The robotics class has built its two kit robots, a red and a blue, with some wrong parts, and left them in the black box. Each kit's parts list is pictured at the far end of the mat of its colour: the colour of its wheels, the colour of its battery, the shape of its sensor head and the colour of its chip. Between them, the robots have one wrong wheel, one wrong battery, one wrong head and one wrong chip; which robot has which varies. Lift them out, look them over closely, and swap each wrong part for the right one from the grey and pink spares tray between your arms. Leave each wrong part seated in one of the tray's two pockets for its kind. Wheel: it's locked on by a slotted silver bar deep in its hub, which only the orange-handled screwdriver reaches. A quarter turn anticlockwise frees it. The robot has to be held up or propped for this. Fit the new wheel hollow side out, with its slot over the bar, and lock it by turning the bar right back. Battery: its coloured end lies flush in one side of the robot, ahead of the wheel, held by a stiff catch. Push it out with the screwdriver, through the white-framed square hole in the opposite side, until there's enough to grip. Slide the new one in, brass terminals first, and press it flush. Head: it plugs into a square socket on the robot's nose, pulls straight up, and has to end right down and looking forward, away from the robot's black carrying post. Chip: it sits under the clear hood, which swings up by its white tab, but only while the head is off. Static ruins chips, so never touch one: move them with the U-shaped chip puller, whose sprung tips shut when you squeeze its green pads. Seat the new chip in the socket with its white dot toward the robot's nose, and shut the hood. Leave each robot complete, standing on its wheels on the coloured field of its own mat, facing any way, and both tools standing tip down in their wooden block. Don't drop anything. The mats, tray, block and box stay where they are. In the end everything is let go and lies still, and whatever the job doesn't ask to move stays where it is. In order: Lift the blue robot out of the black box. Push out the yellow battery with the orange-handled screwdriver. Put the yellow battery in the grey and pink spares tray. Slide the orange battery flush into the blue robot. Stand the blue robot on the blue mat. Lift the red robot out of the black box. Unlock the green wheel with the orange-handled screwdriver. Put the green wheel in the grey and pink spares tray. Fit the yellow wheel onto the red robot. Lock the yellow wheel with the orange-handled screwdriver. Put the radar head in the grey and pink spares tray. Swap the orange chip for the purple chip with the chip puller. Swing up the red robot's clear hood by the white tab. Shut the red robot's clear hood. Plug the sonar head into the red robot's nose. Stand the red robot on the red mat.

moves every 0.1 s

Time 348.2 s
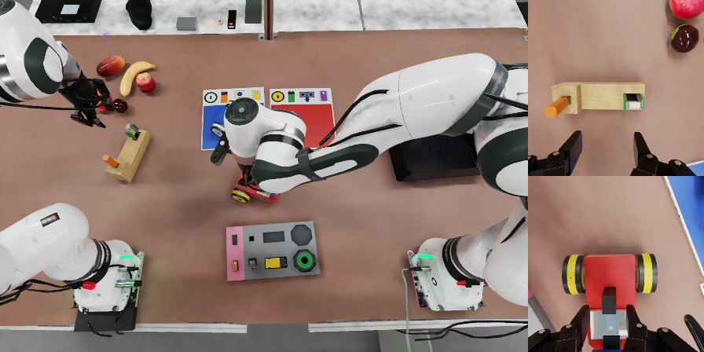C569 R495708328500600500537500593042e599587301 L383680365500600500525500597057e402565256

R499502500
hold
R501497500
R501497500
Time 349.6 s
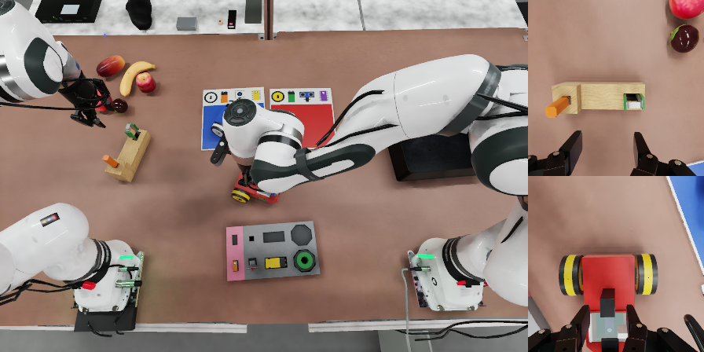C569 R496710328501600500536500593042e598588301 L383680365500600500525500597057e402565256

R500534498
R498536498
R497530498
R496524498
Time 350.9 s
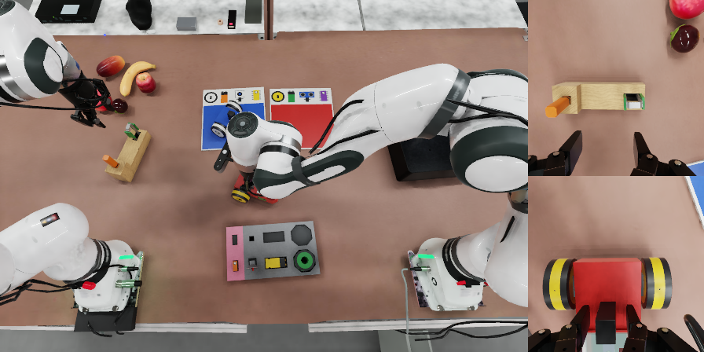C569 R495721328500600499536500593042e595593304 L383680365500600500525500597057e402565256

hold
hold
hold
hold
R501499500500500500460
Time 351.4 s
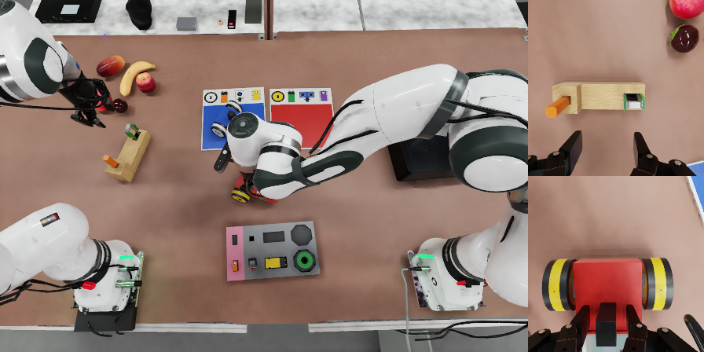C569 R495721328500600499536500593042e594593304 L383680365500600500525500597057e402565256

R501499500500500500460
R501499500500500500460
R501499500500500500474
R501499500500500500481
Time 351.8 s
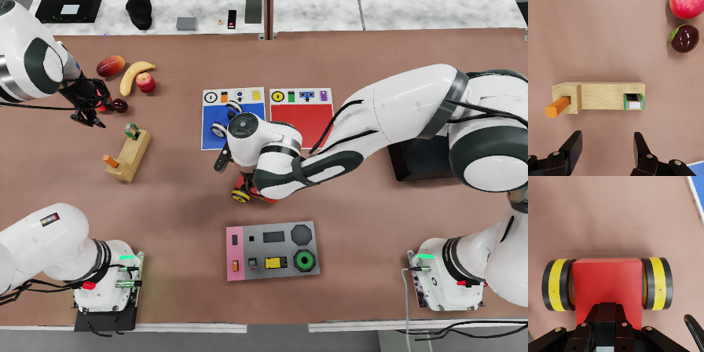C569 R495721328500600499536500593019e594593304 L383680365500600500525500597057e402565256

R501499500500500500481
R501499500500500500481
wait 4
R501495500
R500492500
R501481500
R501470500
R504458505
R507447509
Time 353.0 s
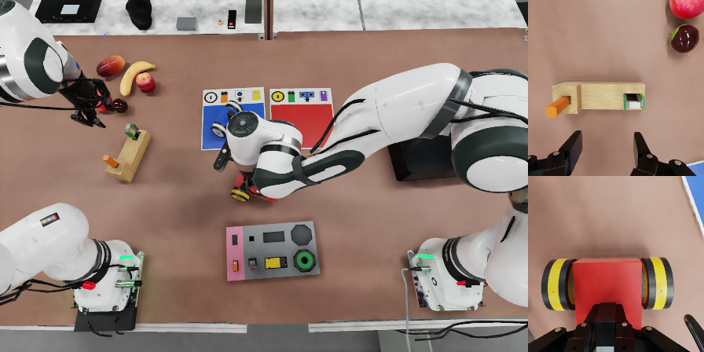C569 R495719329500600500537500593019e595592304 L383680365500600500525500597057e402565256

R519452523499502500490
R529461536
R539473548498502500490
R544482554498502500490
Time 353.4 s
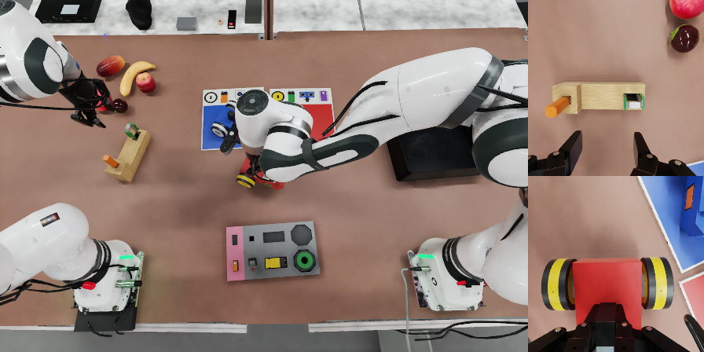C569 R503712340501600501540499591019e601588304 L383680365500600500525500597057e402565256

R545485555498502500490
R542485554498502501490
R539483553498502502490
R537482553499502502490
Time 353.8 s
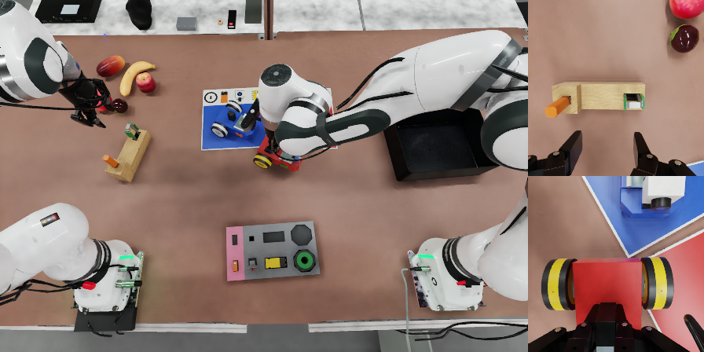C569 R517713358502600500545499589019e607587309 L383680365500600500525500597057e402565256

R536482554
R536482554499501502490
R534482554499501503490
R531482554499502503490
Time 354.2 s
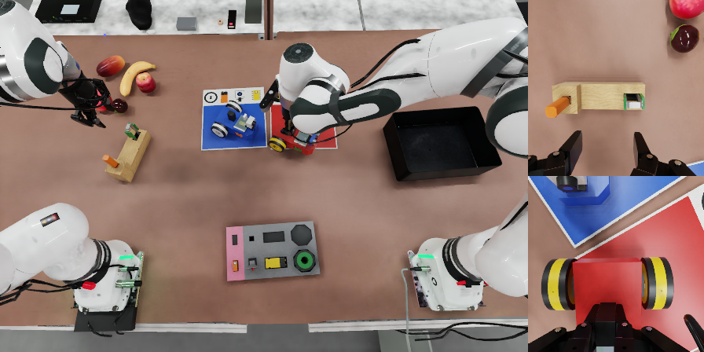C569 R531714374503600501548498588019e612587313 L383680365500600500525500597057e402565256

R524483549499501503490
R517485543499501503490
R508492532498500503490
R502498525498499503490
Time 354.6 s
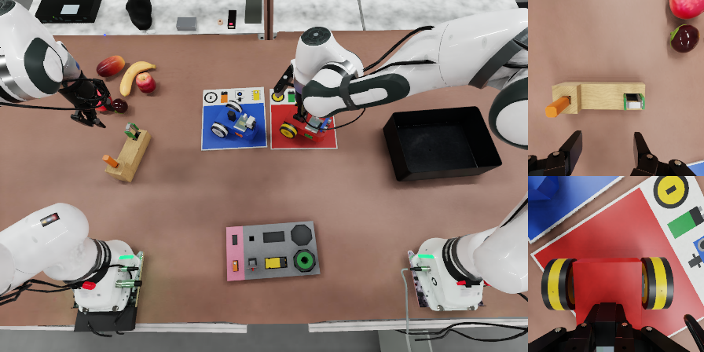C569 R541713386503600502551497586019e615587315 L383680365500600500525500597057e402565256

R495507517497498503490
R491514513498498503490
R488514511498498504490
R487511511498498503490
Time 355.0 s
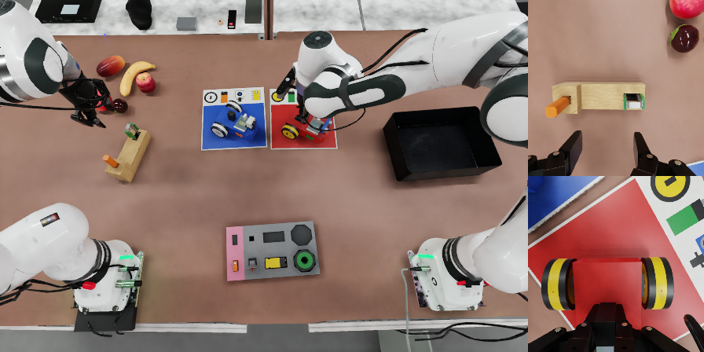C569 R542718387503600501551498586019e615590318 L383680365500600500525500597057e402565256

R488505511499498503490
R488501511499497502490
R488499510499497502490
R489499509499497502490
R489499509499497502490
R489499509499497502490
R489499509499497502490
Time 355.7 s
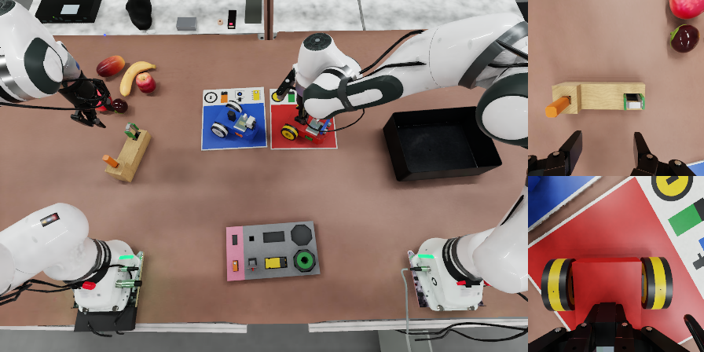C569 R542721388502600500551499586019e615591319 L383680365500600500525500597057e402565256

R489499509499497502490
R489499509
R491499506
R493499503
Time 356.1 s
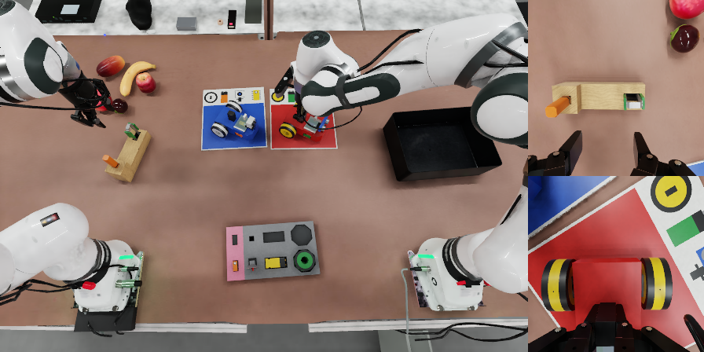C569 R540721390501600500549499587019e614593320 L383680365500600500525500597057e402565256

R496499500
R499499498
R500499497
R501499496
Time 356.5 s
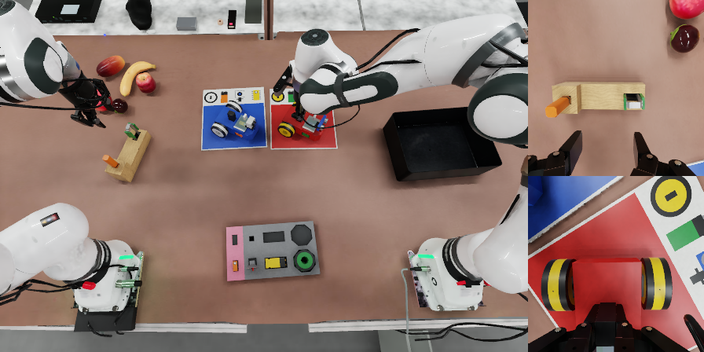C569 R539721391500600500549500587019e614594320 L383680365500600500525500597057e402565256

R501499496
R501499496
R501499496
R501499496
R501499497
R502499497
R502499497500500500523
R502499497500500500523
R502499497500500500523
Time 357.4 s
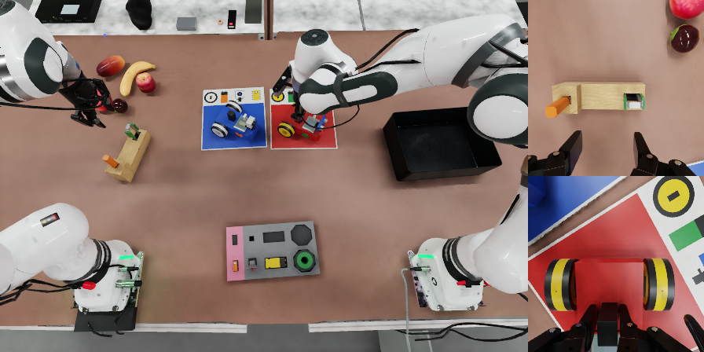C569 R538720390500600499549501587034e613594320 L383680365500600500525500597057e402565256

R503499499501500500515
R505500501
R506500501
R506500501
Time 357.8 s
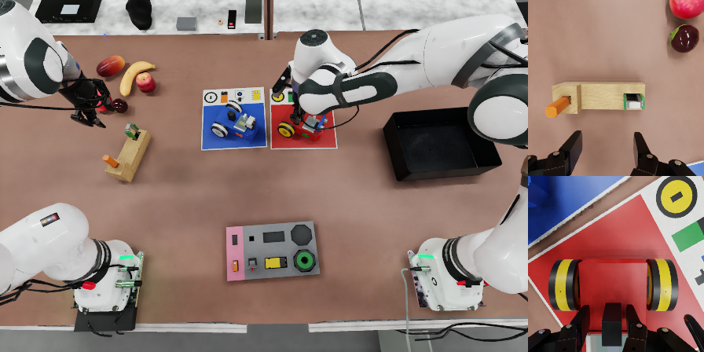C569 R538720389500600499549501587042e613593320 L383680365500600500525500597057e402565256

R506500502
R504500502
R502501503
R500501502
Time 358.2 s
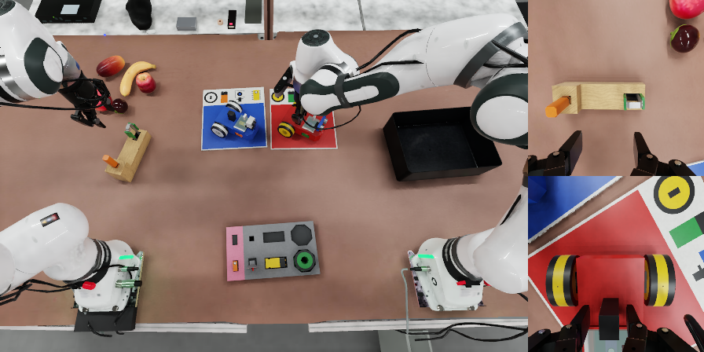C569 R539720390500600499549500587042e614593320 L383680365500600500525500597057e402565256

R500501502
R500492502
R500483501
R500472501
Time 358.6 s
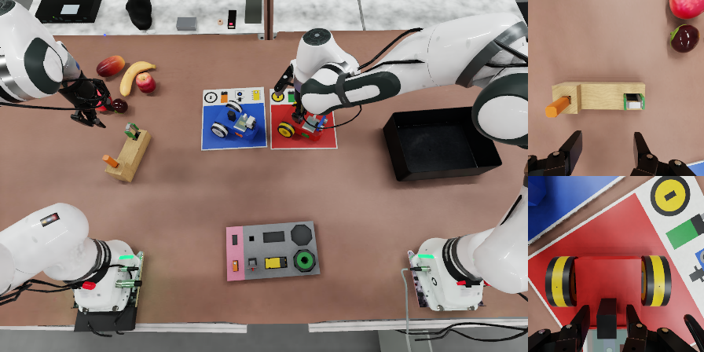C569 R539718391499600501550500587042e614591319 L383680365500600500525500597057e402565256

R500465499
R504459495
R507456491
R527456481497500500500
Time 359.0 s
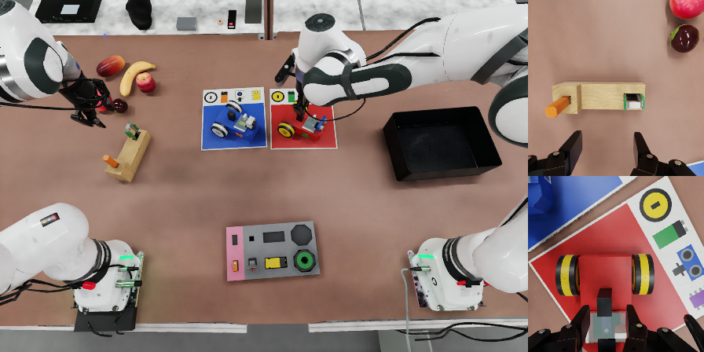C569 R540707391500600503550498587042e617586314 L383680365500600500525500597057e402565256

R545458472497500500500
R565458463497500500500
R576457457
R579456454
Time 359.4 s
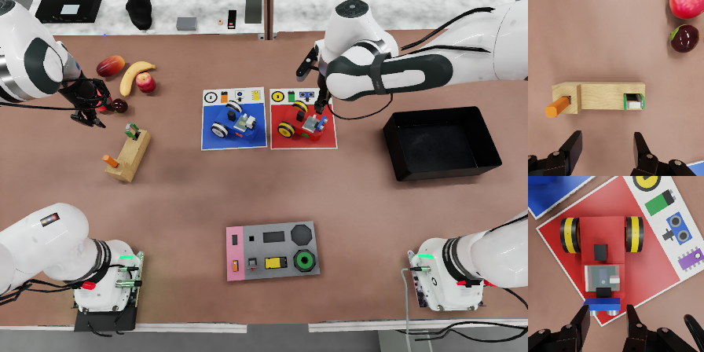C569 R557695384500600500550500586042e626575302 L383680365500600500525500597057e402565256

R577456454
R566460459
R555465463
R539473472
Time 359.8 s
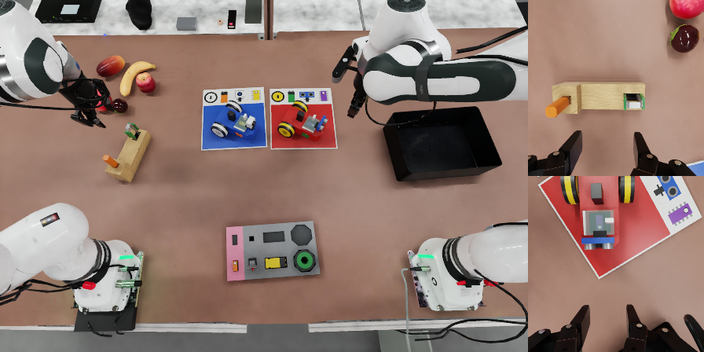C569 R578685374501600501551499586042e633565282 L383680365500600500525500597057e402565256

R526479479
R512486488
R502491494
R496493498
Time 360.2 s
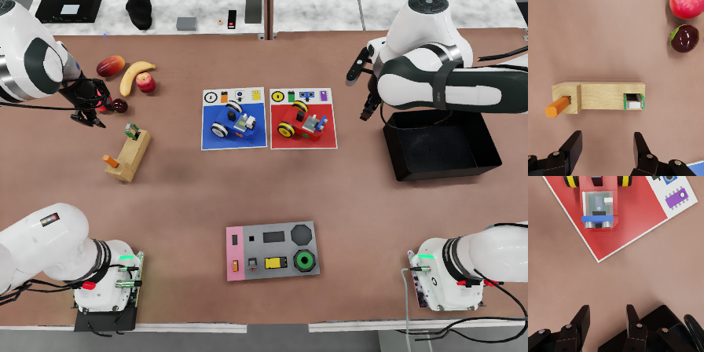C569 R585682370502600502551498586042e635563274 L383680365500600500525500597057e402565256

R493494499498498502500
R493493500498498502500
R493493500498498502500
R493493501
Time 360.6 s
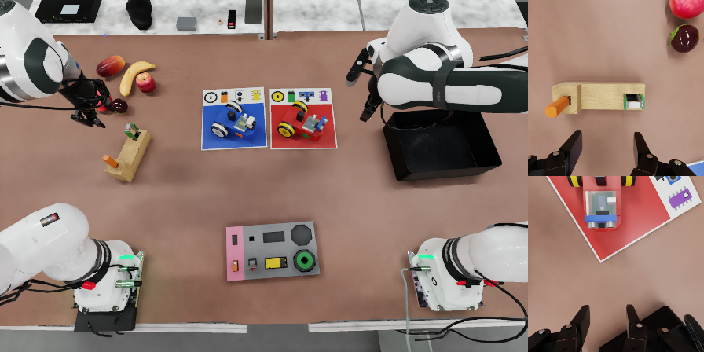C569 R584682369501600500550499587042e635563274 L383680365500600500525500597057e402565256

R494493502
R496494503
R497497502
R498500501
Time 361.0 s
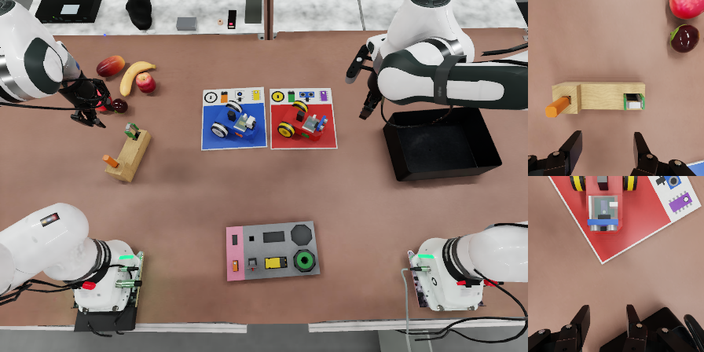C569 R583680370500600500549500587042e635563274 L383680365500600500525500597057e402565256

hold
R499502500
R499502500
R499502500
R499502500
R499502500
R499502500
R499502500
R499502500
R499502500
R499502500
R499502500
R499502500
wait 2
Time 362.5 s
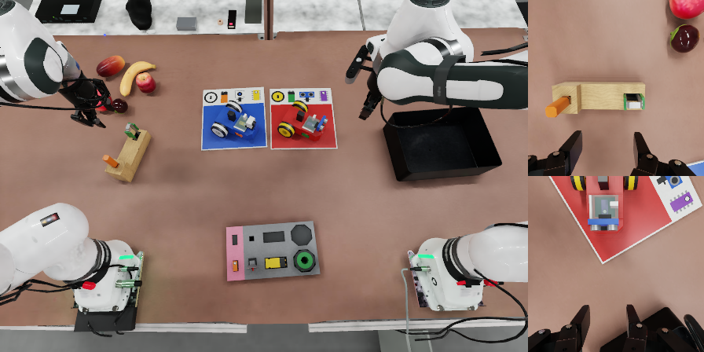C569 R583681369500600500549500587042e635563274 L383680365500600500525500597057e402565256

hold
hold
hold
hold
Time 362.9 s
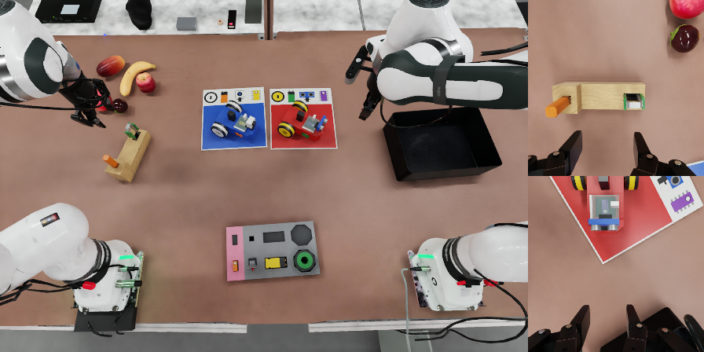C569 R583681369500600499549501587042e635563274 L383680365500600500525500597057e402565256

done
